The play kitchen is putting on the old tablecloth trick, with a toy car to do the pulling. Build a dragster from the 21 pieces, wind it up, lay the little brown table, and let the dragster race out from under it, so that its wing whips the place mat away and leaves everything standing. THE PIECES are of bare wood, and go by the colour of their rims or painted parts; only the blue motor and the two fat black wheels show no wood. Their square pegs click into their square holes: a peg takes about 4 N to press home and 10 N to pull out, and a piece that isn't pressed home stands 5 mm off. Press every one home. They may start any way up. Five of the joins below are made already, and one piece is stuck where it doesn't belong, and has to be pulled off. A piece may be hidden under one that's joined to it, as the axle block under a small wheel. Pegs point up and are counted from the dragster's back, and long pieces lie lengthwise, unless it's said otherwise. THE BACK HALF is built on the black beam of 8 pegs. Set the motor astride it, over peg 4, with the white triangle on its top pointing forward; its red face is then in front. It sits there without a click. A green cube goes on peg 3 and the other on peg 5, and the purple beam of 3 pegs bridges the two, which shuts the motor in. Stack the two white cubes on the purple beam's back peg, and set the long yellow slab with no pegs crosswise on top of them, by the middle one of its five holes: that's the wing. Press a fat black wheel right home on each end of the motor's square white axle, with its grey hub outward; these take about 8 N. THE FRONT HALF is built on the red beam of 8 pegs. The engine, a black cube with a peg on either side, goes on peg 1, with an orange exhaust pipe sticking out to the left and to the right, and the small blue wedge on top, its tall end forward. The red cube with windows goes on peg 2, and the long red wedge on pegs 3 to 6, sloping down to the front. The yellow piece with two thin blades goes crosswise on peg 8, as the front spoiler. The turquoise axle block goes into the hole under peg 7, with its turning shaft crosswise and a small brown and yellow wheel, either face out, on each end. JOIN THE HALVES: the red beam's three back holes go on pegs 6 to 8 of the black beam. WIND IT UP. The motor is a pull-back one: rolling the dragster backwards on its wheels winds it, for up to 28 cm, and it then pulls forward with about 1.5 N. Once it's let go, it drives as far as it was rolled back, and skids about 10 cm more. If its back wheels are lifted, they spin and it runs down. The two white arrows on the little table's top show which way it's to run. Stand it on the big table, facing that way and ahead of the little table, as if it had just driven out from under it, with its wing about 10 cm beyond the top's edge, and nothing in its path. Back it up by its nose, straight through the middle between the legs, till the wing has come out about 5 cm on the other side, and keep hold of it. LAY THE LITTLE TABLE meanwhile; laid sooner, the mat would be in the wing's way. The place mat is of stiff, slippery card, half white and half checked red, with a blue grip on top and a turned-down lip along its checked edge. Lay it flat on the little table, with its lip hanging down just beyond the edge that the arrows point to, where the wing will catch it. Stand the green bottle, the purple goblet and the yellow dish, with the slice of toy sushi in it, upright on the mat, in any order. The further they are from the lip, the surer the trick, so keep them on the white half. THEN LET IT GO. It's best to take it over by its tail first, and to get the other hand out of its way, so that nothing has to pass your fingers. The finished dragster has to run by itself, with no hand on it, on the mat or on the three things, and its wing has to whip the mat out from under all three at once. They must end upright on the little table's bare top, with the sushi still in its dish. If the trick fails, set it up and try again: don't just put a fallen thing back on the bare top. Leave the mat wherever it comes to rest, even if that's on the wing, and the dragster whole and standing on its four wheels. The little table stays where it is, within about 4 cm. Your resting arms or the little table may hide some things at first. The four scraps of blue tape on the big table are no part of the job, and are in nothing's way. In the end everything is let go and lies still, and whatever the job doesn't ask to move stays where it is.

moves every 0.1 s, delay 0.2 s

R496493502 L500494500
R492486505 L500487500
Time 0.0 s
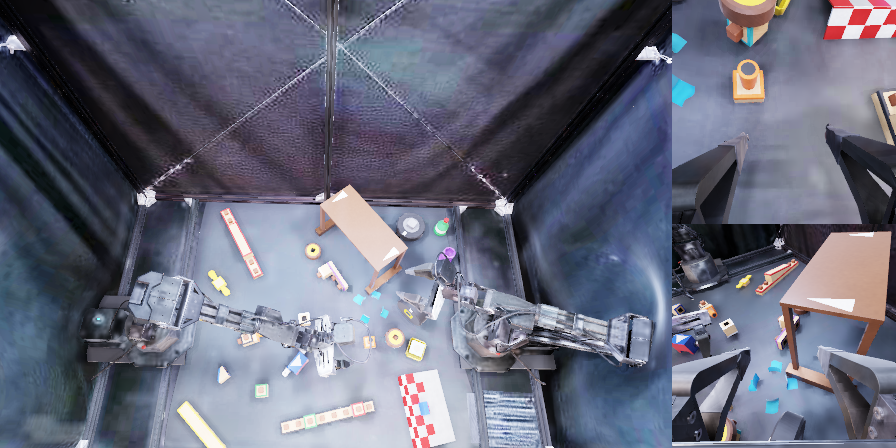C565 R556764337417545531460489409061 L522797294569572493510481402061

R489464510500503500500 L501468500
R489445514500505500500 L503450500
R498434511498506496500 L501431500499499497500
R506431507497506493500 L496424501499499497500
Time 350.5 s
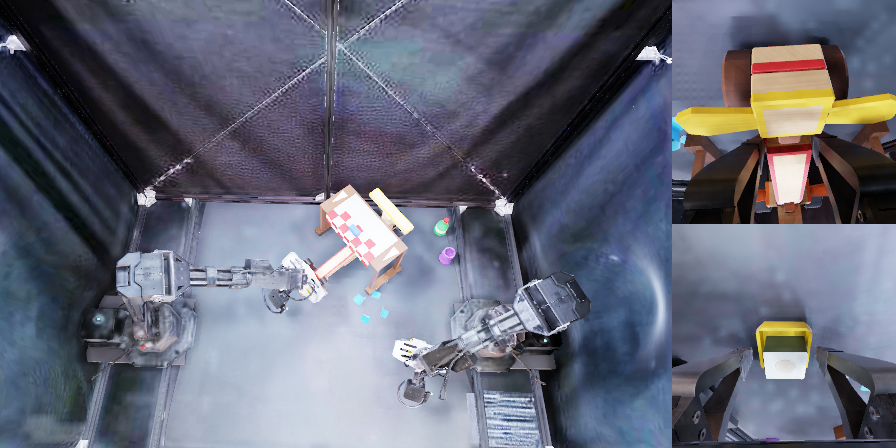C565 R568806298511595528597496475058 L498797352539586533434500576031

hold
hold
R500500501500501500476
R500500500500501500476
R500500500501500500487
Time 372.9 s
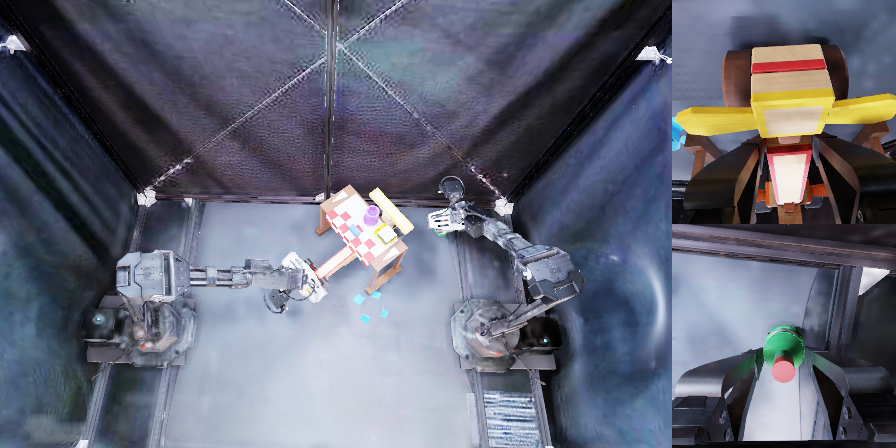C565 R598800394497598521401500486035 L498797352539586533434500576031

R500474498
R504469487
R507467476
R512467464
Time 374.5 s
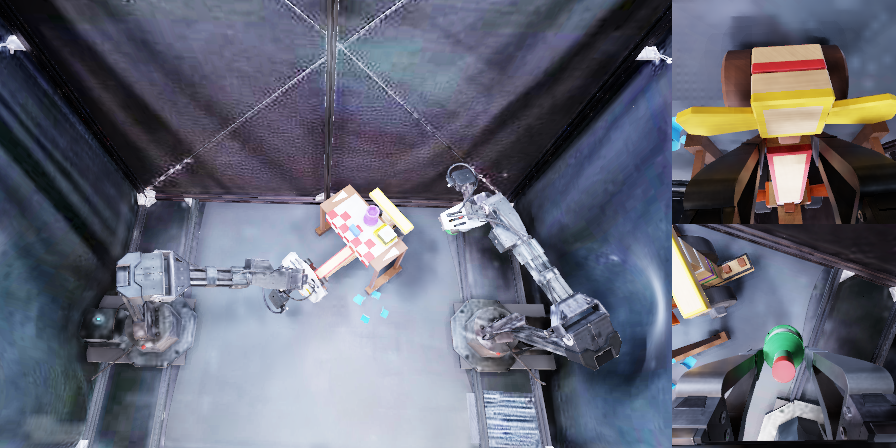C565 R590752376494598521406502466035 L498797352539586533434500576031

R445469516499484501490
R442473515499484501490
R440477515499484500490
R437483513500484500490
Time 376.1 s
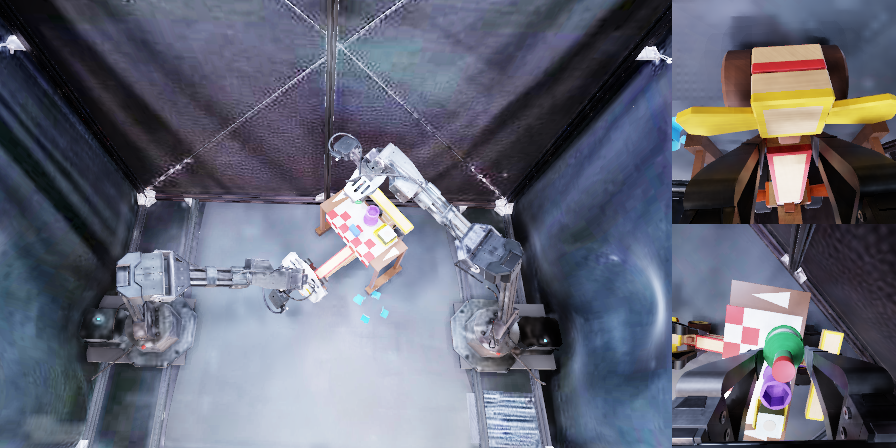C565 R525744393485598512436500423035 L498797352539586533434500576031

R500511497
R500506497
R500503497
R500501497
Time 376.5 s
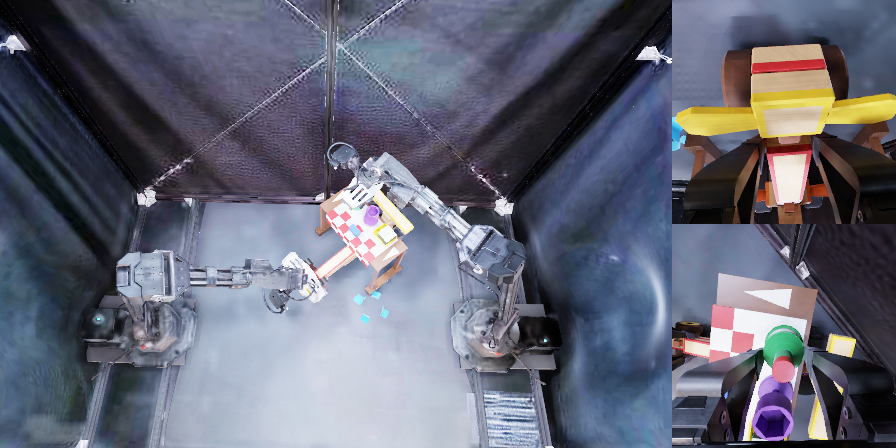C565 R525753393485598512436500423035 L498797352539586533434500576031

R500501498
R499500498
R499500498
R500500498
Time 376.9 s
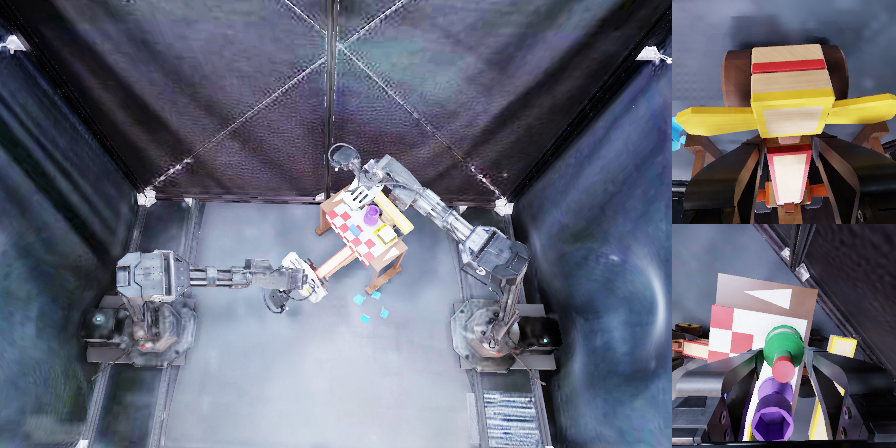C565 R525753393484598513436500423035 L498797352539586533434500576031

R500500498
R499500498
R500500498
R500500498
hold
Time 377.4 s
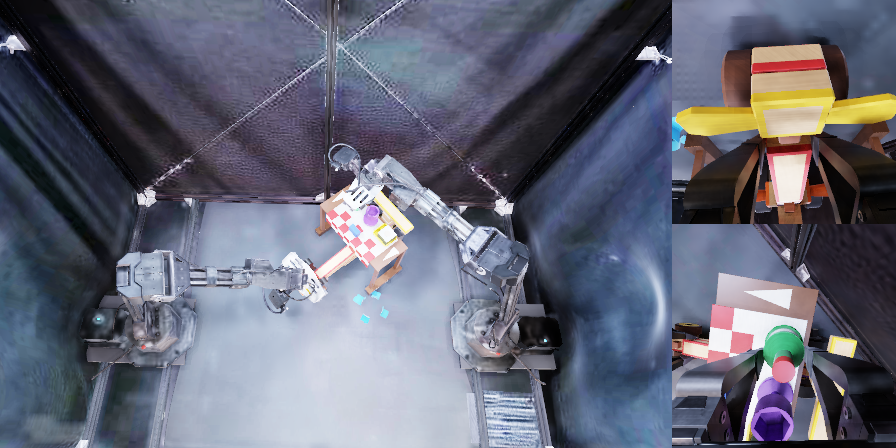C565 R525753393484598513437500423035 L498797352539586533434500576031

hold
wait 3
R500500500500500500527
R500500499500500500527
R500499500500500500519
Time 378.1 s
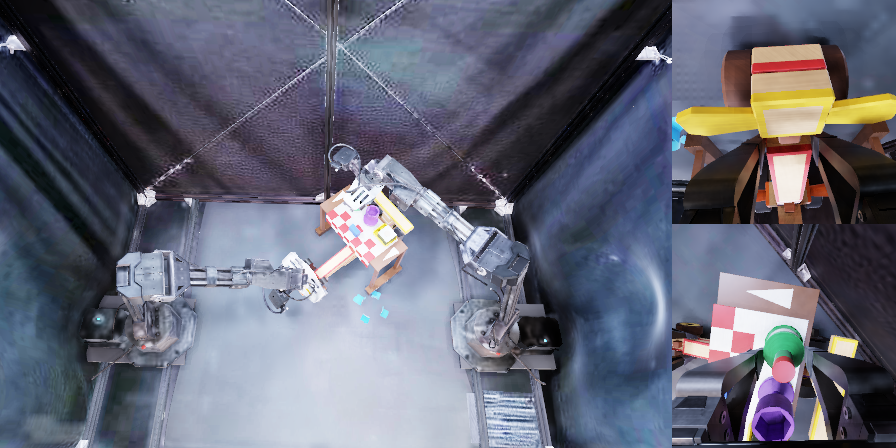C565 R525753392484598513437499422038 L498797352539586533434500576031

R500498502
R500498502
R500498502
R500498502
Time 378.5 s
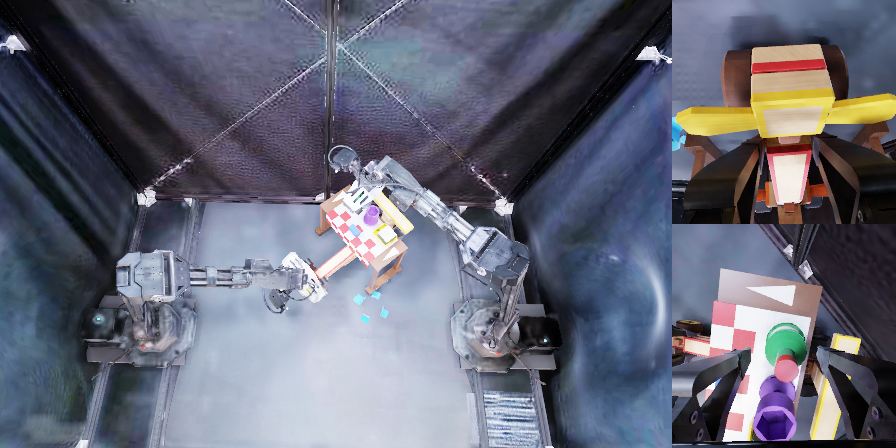C565 R525754392484598512437499422060 L498797352539586533434500576031

R500498502
R500498502
R499498501
R500498501
R500497500
R501496500
R502487498
R504479497
R507470495
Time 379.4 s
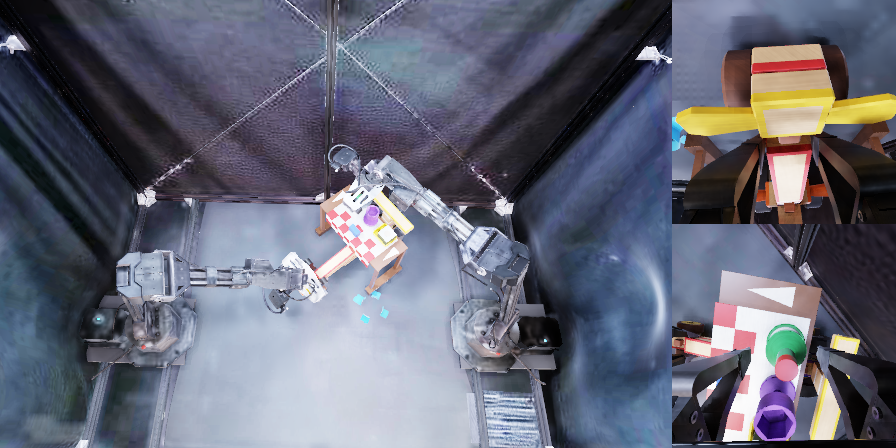C565 R525753392484598512437499422060 L498797352539586533434500576031

R509465493
R518461488500504501500
R528459484499508501500
R544462479497519501500
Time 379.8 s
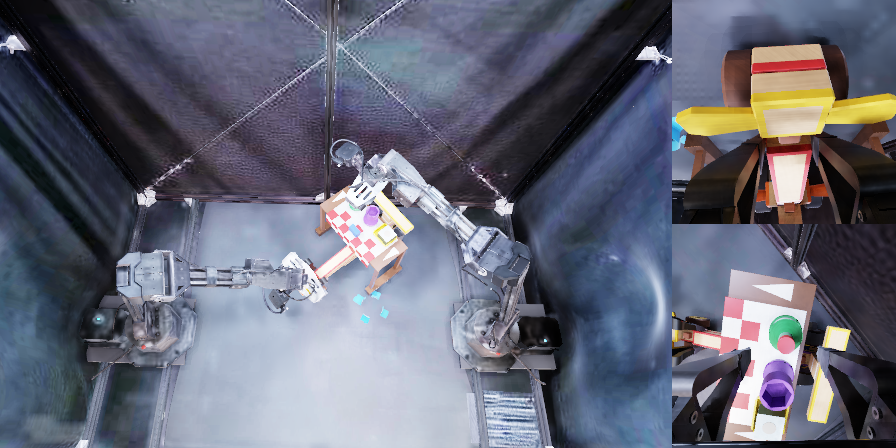C565 R527744390484598512437499422060 L498797352539586533434500576031

R558467476494528501500
R569481475490538501500
R572494476488545500500
R567513480487551499500
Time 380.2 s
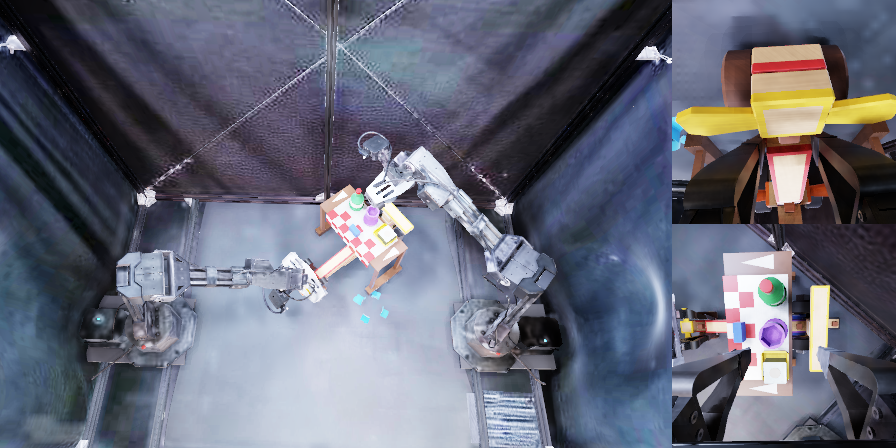C565 R542731382484598511420494440060 L498797352539586533434500576031

R561525483487553499500
R550544491487554498500
R541555498488554498500
R531568507489551498500
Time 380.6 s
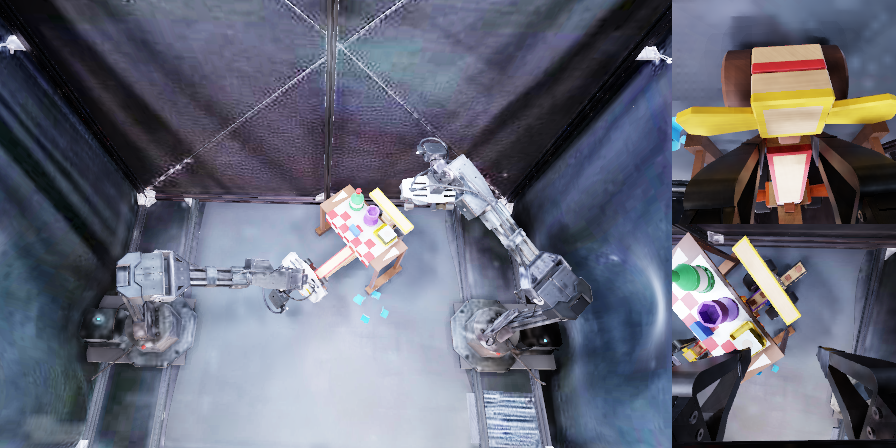C565 R565734376489599507401489501060 L498797352539586533434500576031

R524573512490548497500
R512574521491538497500
R502574528492528497500
R490570535494516497500
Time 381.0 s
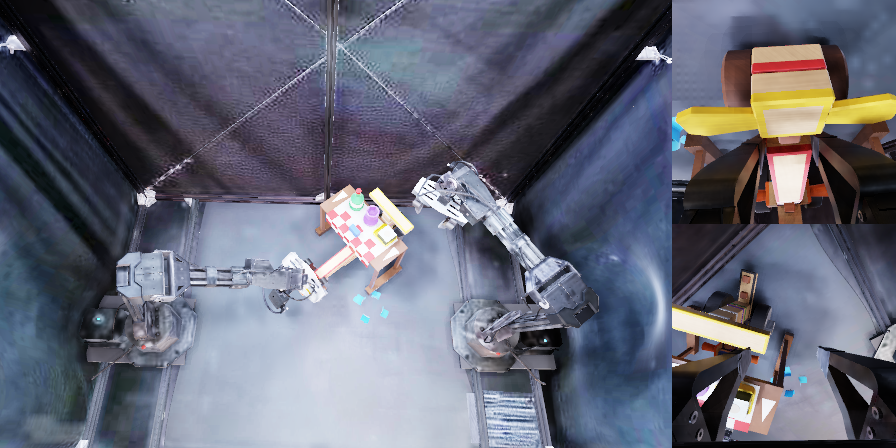C565 R575754378492600503420492560060 L498797352539586533434500576031

R482566540496508498500
R478562541497504498500
R477556542499502499500
R484544530
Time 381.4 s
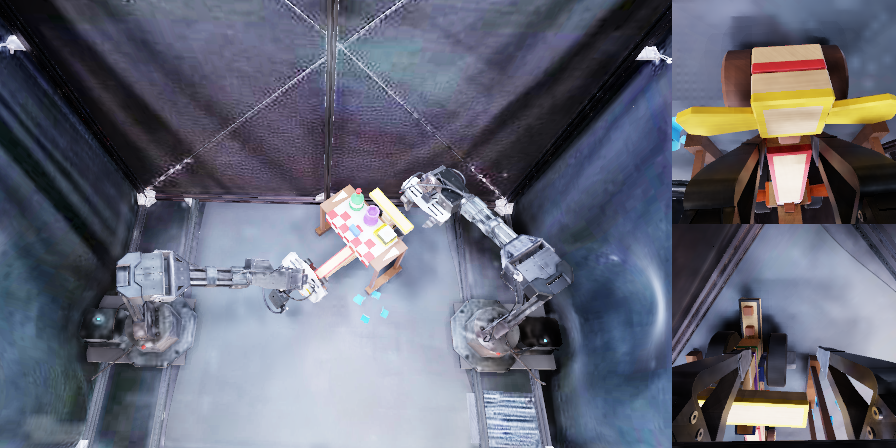C565 R570776390494600499432496574060 L498797352539586533434500576031

R490534520
R496520510
R500512504
R502507501
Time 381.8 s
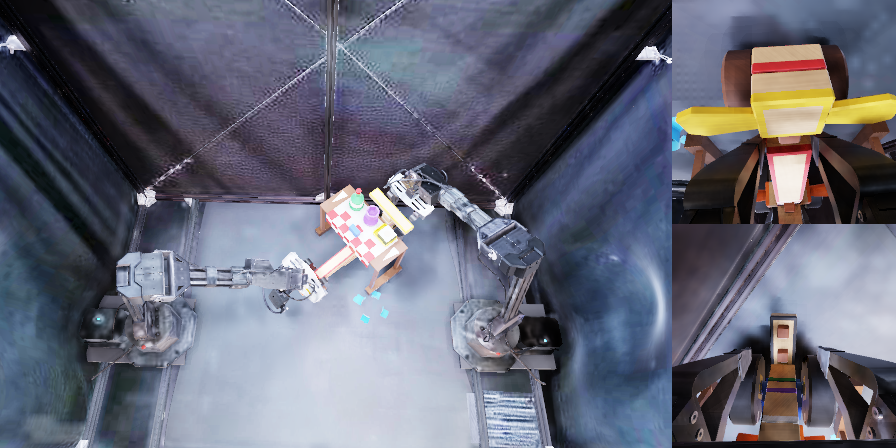C565 R564789400494600499433496574060 L498797352539586533434500576031

R502505500
R503505499
R503504499
R503502499
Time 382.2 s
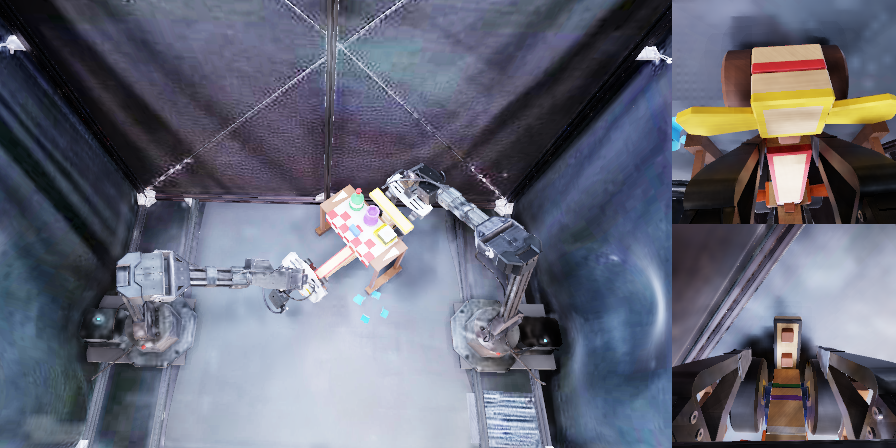C565 R563790401494600499433497574060 L498797352539586533434500576031

R502502500
hold
hold
hold
hold
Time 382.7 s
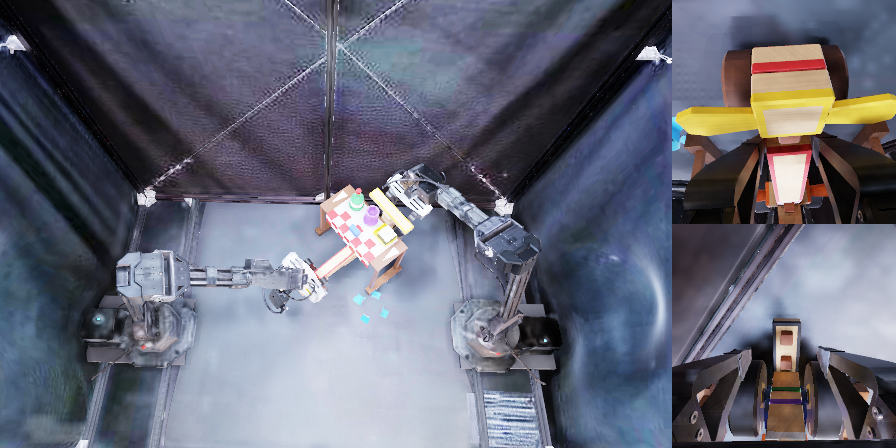C565 R564791401494600499433497575060 L498797352539586533434500576031

R500502500
R500505500500501499500
R501513499
R501519498
R501524497499501499500
R502526497
R501522496
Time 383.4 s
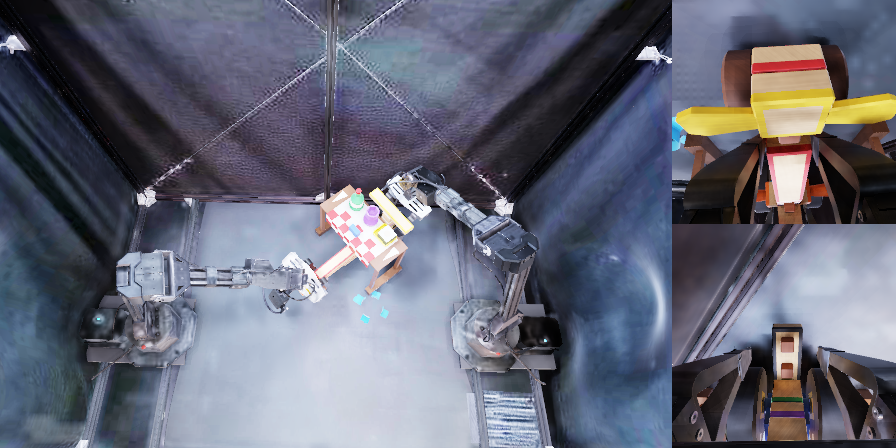C565 R564795402495600499434498576060 L498797352539586533434500576031

R501517497
R501511497
R501507497
R501504497
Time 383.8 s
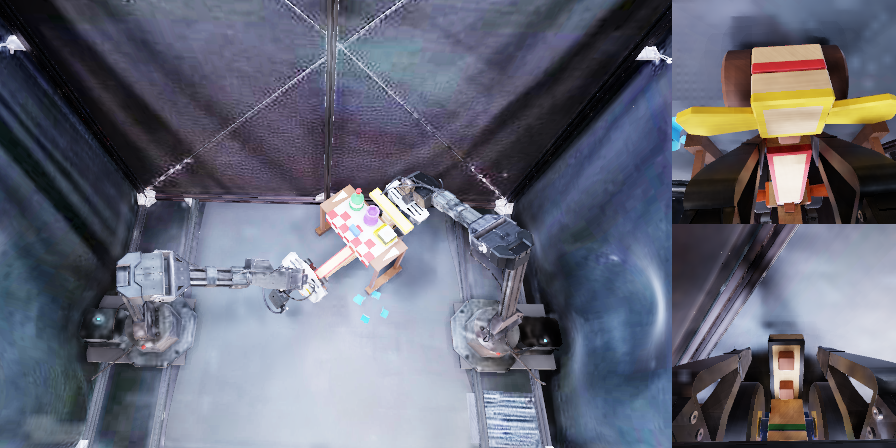C565 R564801402496600499435498576060 L498797352539586533434500576031

R501503497
R501503497
R500502497
R500501498500500500460
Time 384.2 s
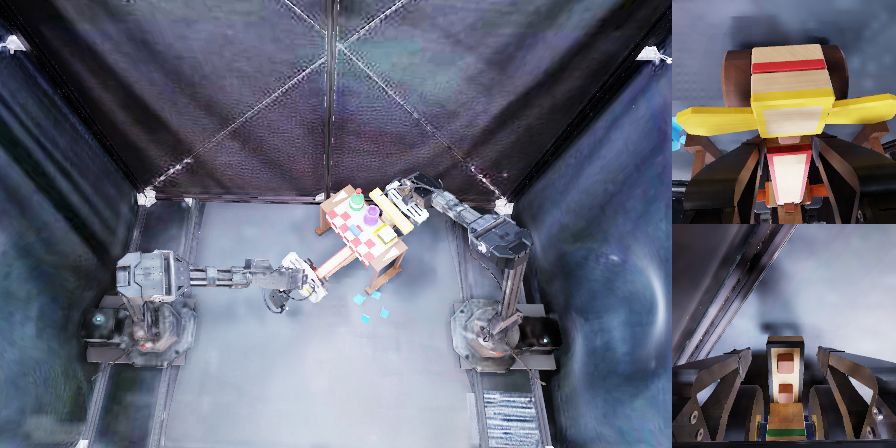C565 R564802401496600498435498576060 L498797352539586533434500576031

R499501499500500500460
R499500500500500500471
R500499500500500500487
R500499500500500500488
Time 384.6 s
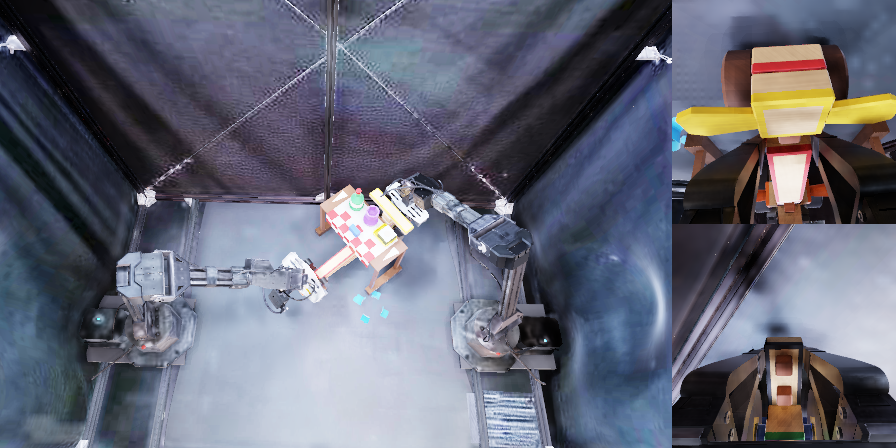C565 R565803401496600498435499576031 L498797352539586533435500576031

R500500500500500500488
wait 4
L499499501500499499528
L499499501500499499528
L500498501500500499520
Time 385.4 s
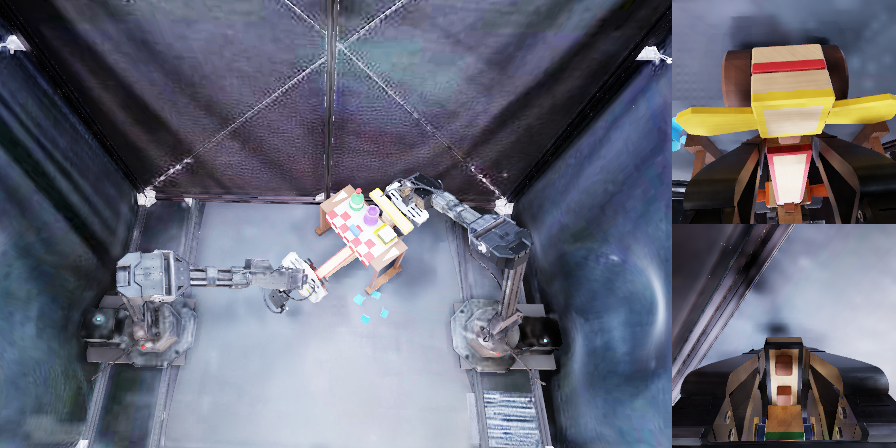C565 R565803401496600498435499576031 L498797352539586533434500576034

L501496500
L502496500
L502496500
L501496500
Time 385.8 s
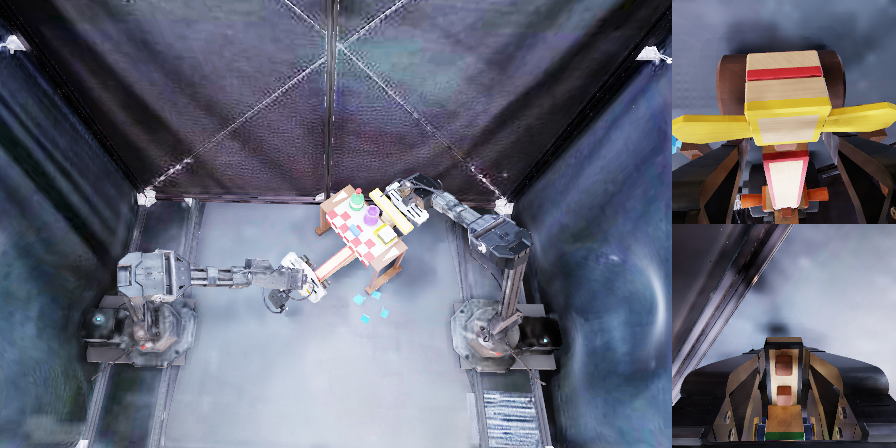C565 R565803401496600498435499576031 L497798352538586533434500575057

L501496500
L501496500
L501497500
L501497500
L500497499
L499496499
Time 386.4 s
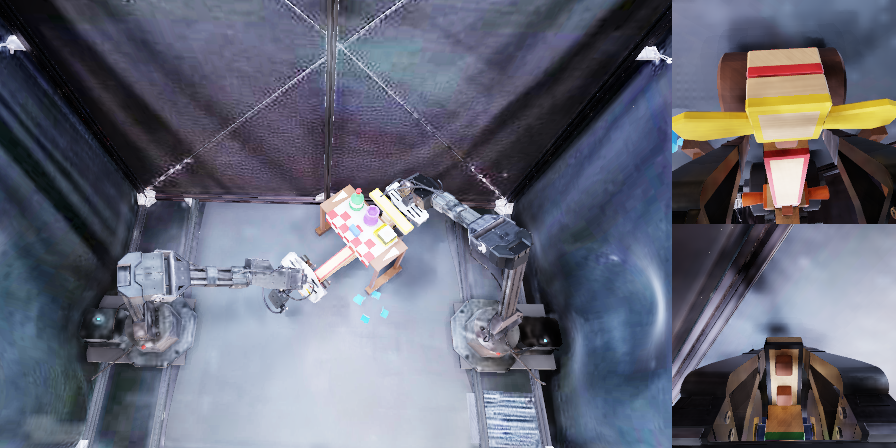C565 R565803401496600498435499576031 L497798352539586533434500575057

L496490496
L492484493
L487475491500499501500
L483469490499498501500
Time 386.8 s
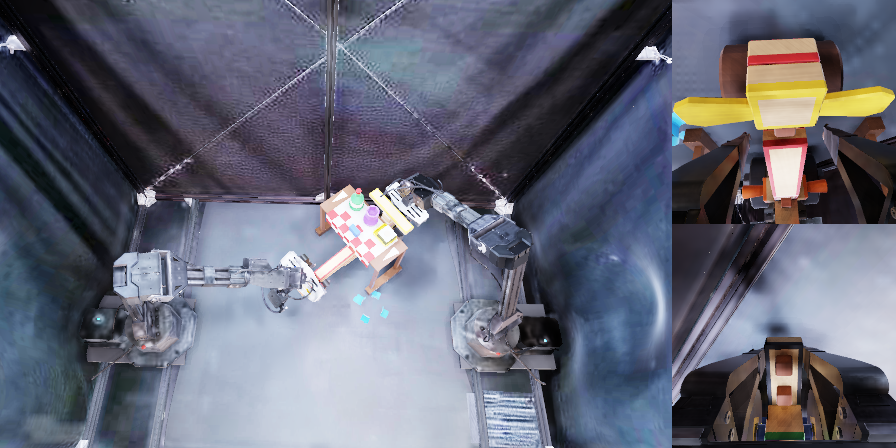C565 R565803401496600498435499576031 L497795352539586534434501575057

L474459493498495499500
L466452497497491498500
L457449498495488497500
L450450499493486497500
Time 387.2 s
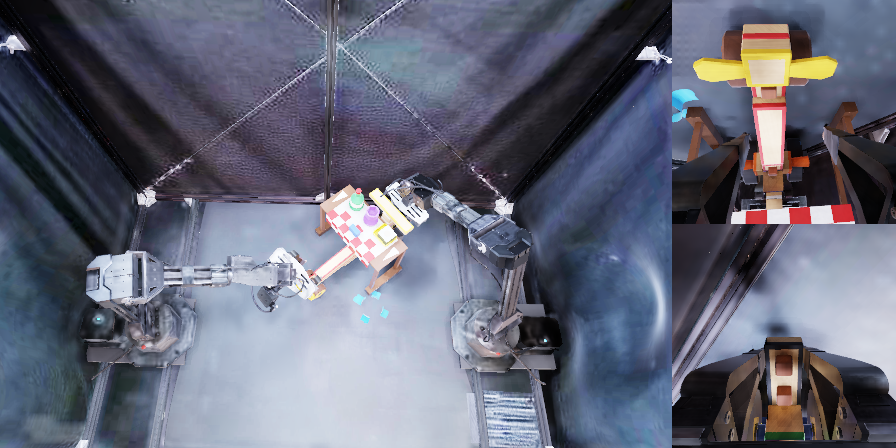C565 R565803401496600498435499576031 L490782351539585535430503572057

L444454497492486496500
L442457494492486496500
L440462488491488496500
L439467484490488496500
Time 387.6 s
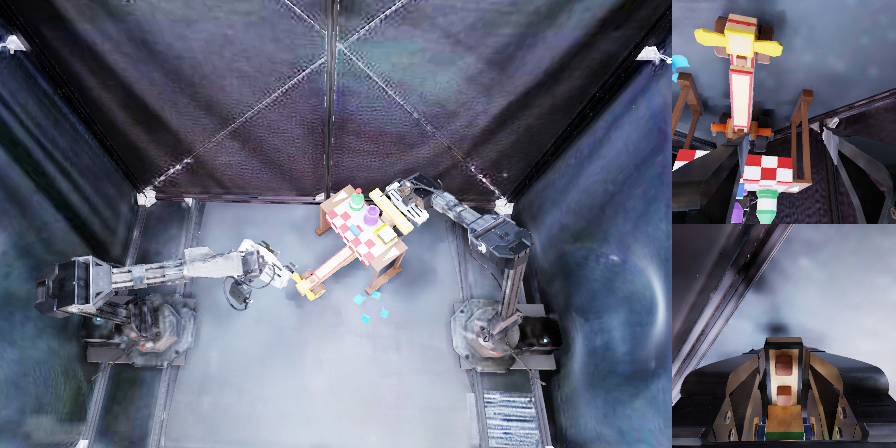C565 R565803401496600498435499576031 L472762350539585535421512560057

L439474479489489496500
L439478475489490496500
L441485472489492496500
L443489470490493496500
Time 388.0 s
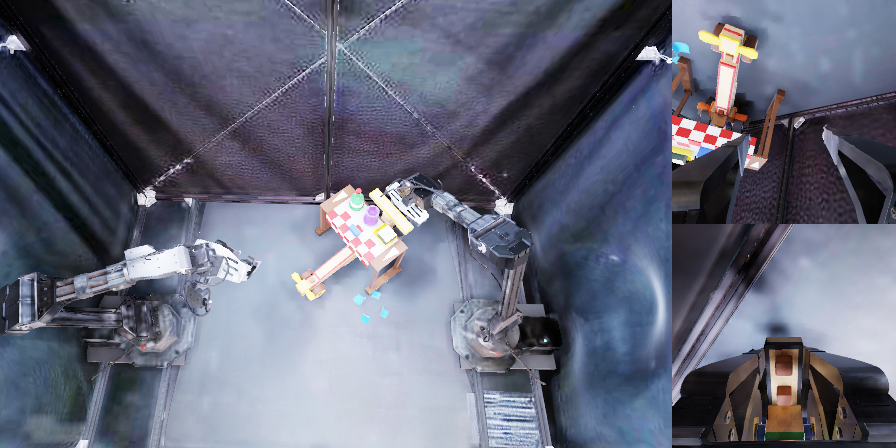C565 R565803401496600498435499576031 L449748344542585531415524547057

L453496472491495498500
L463501475492497499500
L480505484494499501500
L493506491496500503500
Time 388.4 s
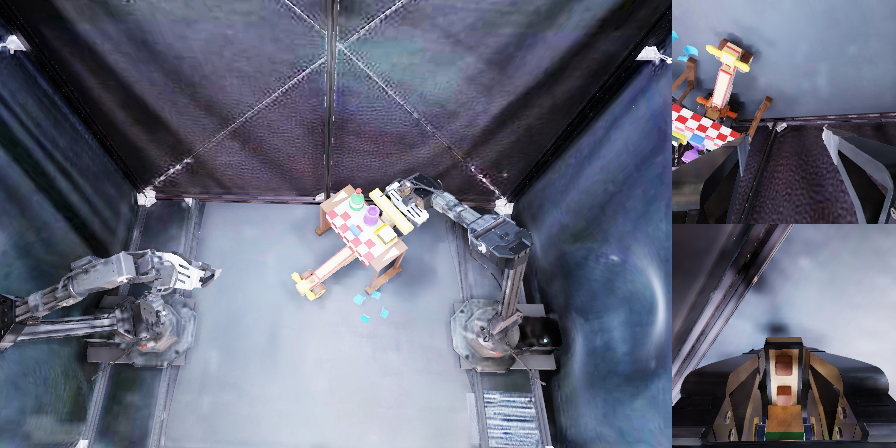C565 R565803401496600498435499576031 L429742334547584527414536537057

L501507496497500504500
L503507498497500504500
L504507500498500504500
L505507500498500504500
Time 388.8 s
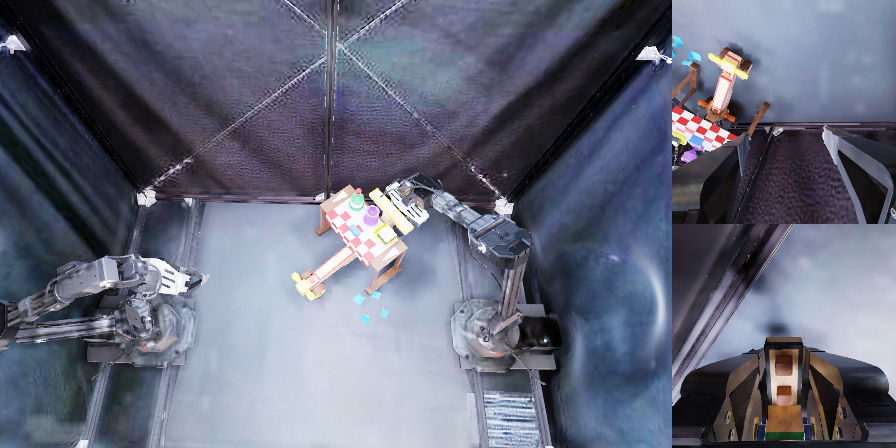C565 R565803401496600498435499576031 L424742331548584525415538536057

L505507500498500504500
L504507500498500504500
L504506500498500503500
L503504500
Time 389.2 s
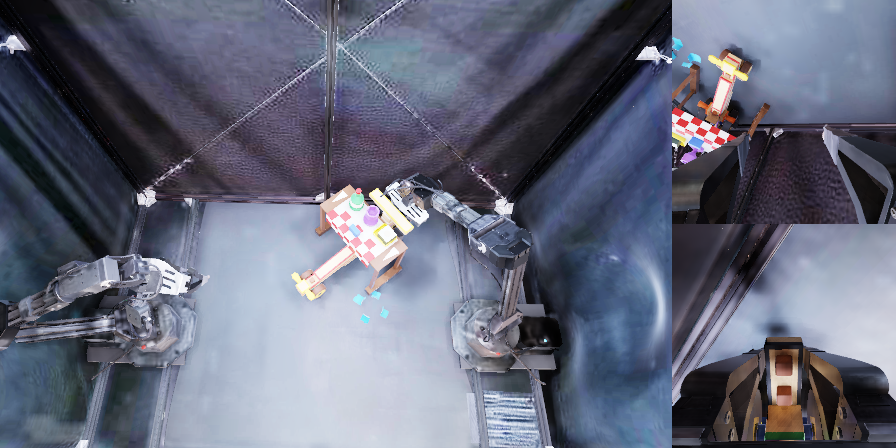C565 R565803401496600498435499576031 L425743331547585524414537536057

L502502500
hold
hold
hold
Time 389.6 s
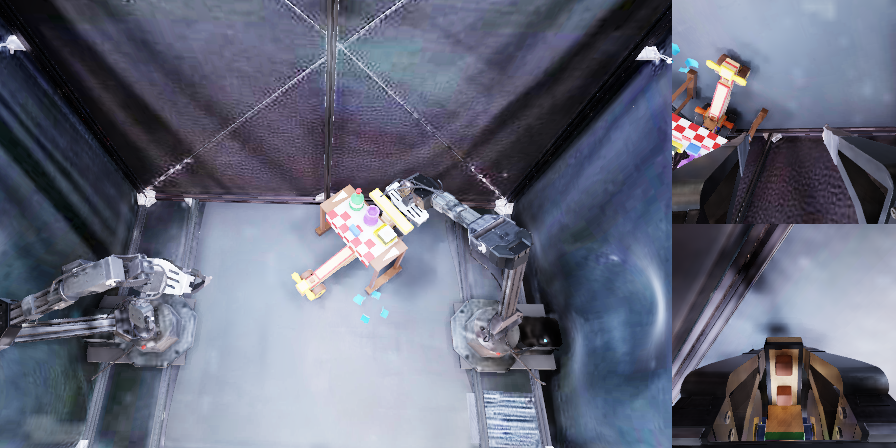C565 R565803401496600498435499576031 L425744331545586523414536536057

hold
R500500500500500500528
R500500500500500500528
R500500500500500500519
hold
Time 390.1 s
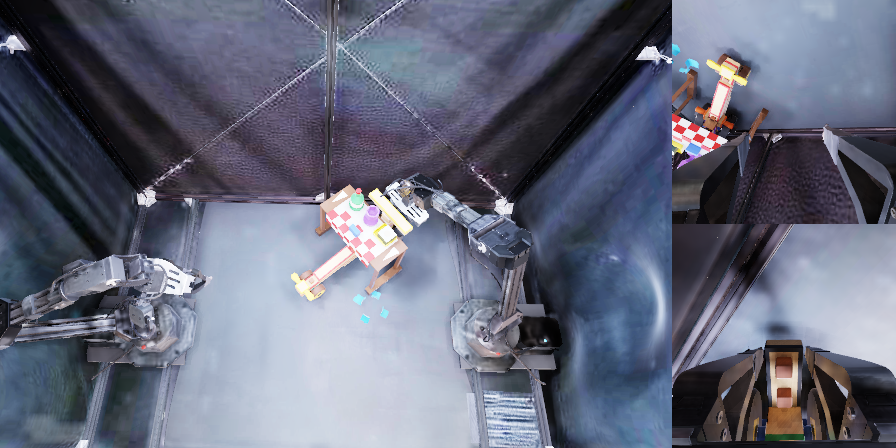C565 R565803401496600498435499576046 L425744331545586523414536536058

hold
hold
hold
hold
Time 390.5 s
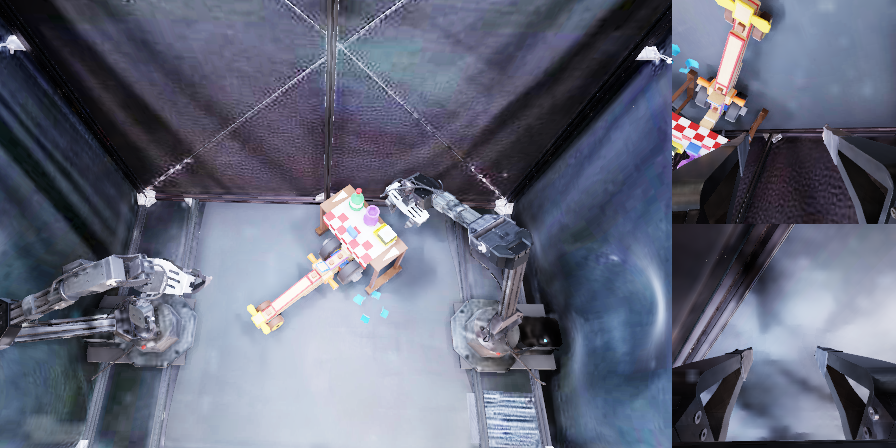C565 R565803401496600498435499576057 L425744331545586523414536536058

hold
hold
hold
hold
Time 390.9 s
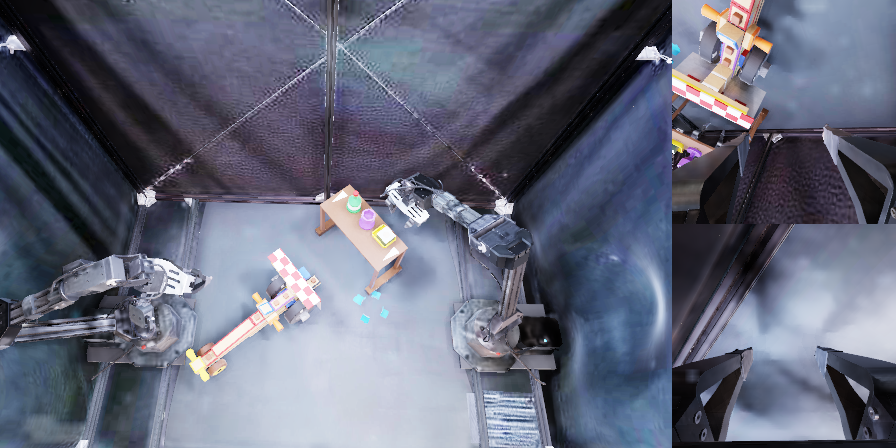C565 R565803401496600498435499576057 L425744331545586523414536536058

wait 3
R500496500
R499492500
R499481500
R498470502
R497461504
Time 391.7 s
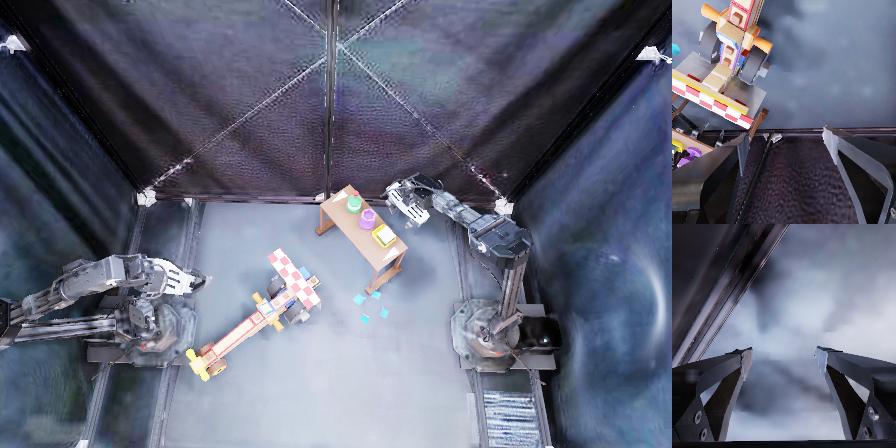C565 R565803400497600497435501576057 L425744331545586523414536535058

R497457505
R497461504
R498465504
R498475504
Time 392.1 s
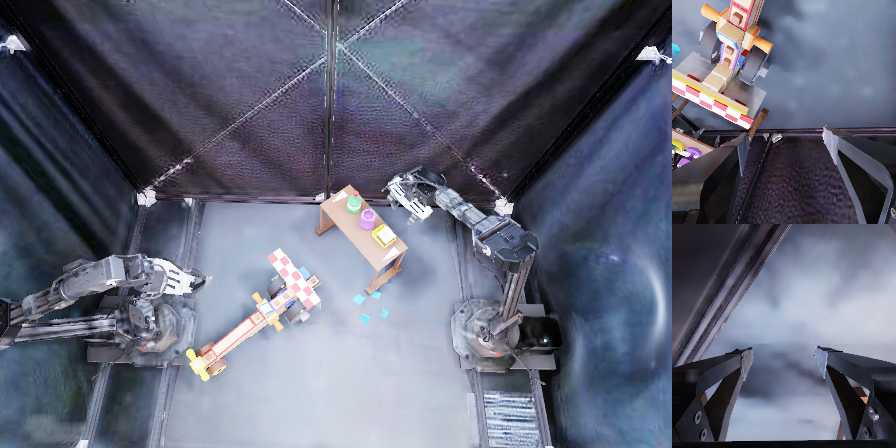C565 R565793400497600496435501576057 L425744331545586523414536535058

R497482503
R497488504
R497489504
R497489504
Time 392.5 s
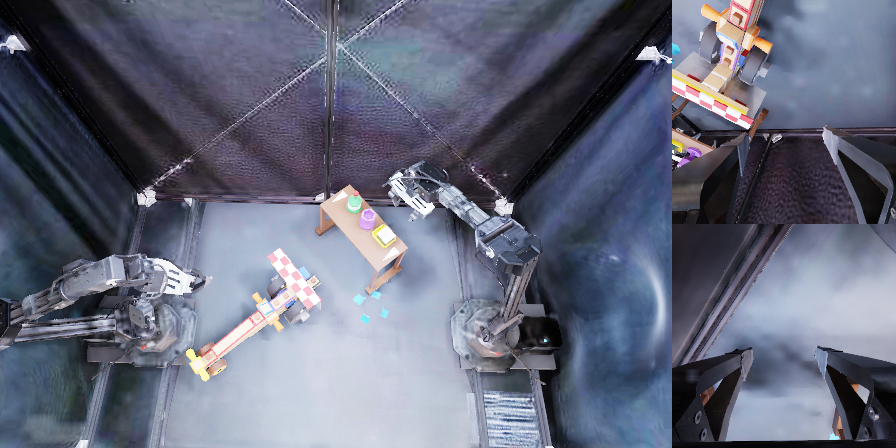C565 R565788400497600496435501576057 L425744331545586523414536535058

R498490504
R498492503
R499496502
R499498501
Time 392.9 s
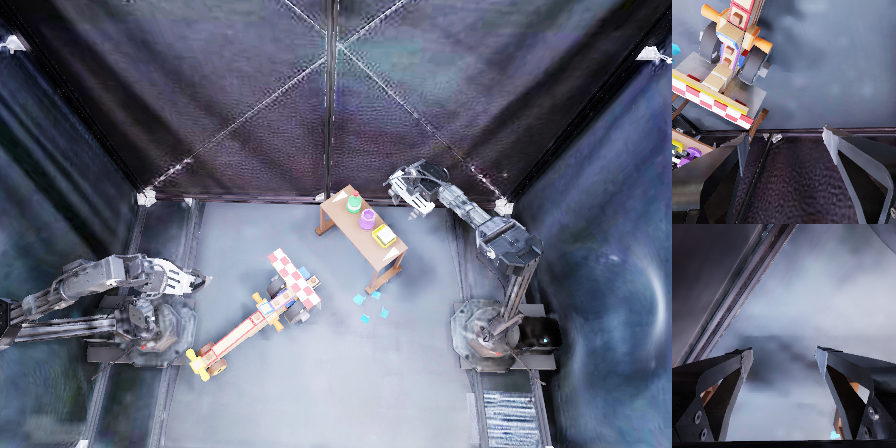C565 R565786401496600497435500576057 L425744331545586523414536535058

hold
hold
hold
hold
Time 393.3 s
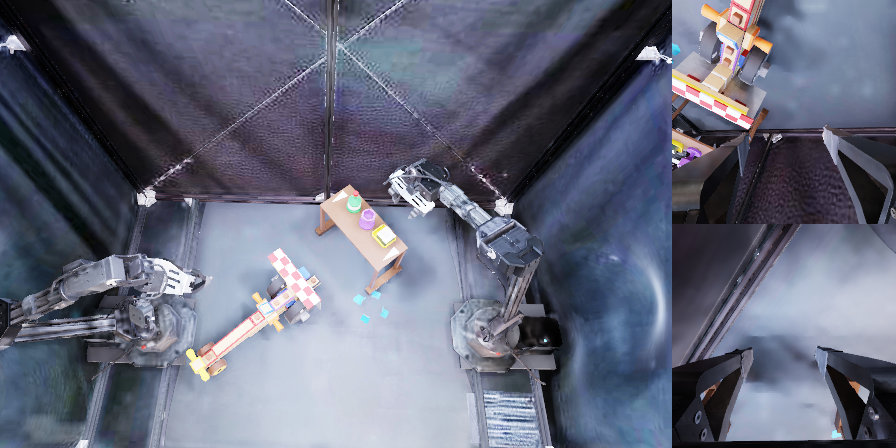C565 R565785401496600498435499576057 L425744331545586523414536535058

hold
hold
hold
hold
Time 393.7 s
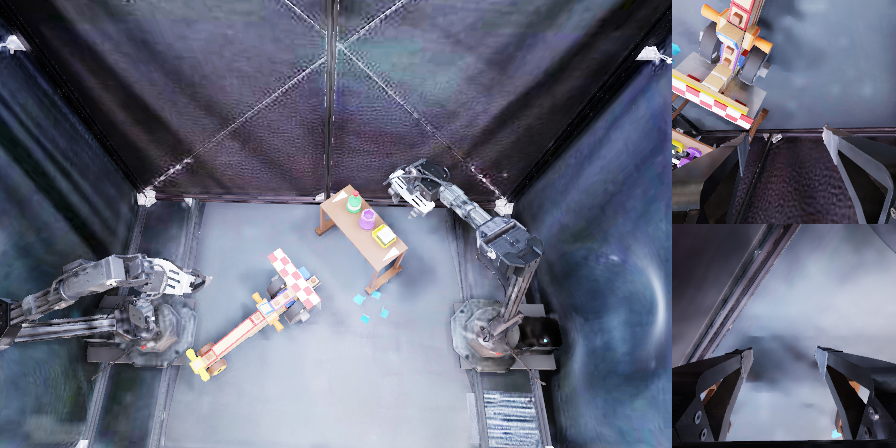C565 R565785401496600498435499576057 L425744331545586523414536535058

hold
hold
hold
hold
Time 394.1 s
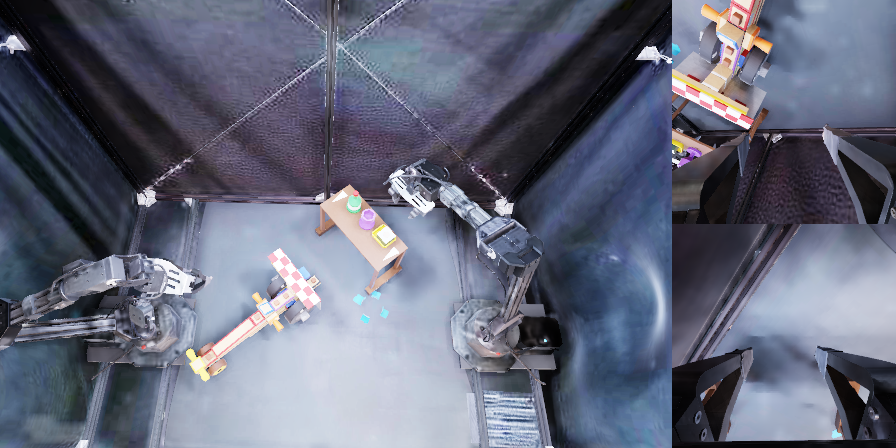C565 R565785401496600498435499576057 L425744331545586523414536535058

hold
hold
hold
hold
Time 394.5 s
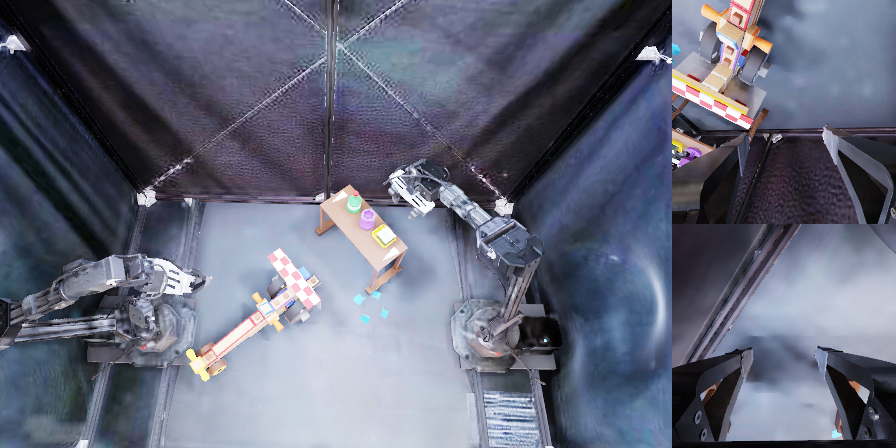C565 R565785401496600498435499576057 L425744331545586523414536535058

done
